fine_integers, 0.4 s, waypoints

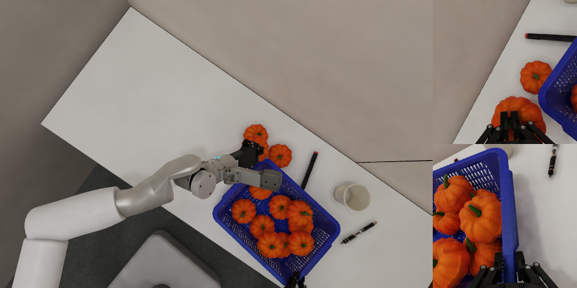R 463 -223 92, 78 19 -59, -6 -92 -38, 17. L 683 122 187, 66 -33 -68, -71 -57 -41, 5. Camera 566 191 1012, 6 5 -100, 63 -78 0
46302,-22288,9225,-25303,3155,-12049,1693,68307,12194,18749,-24401,14292,-12349,480

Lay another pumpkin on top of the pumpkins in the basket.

46290,-22287,9207,-25297,3160,-12043,0,62033,-1179,16891,-23180,14880,-12958,0
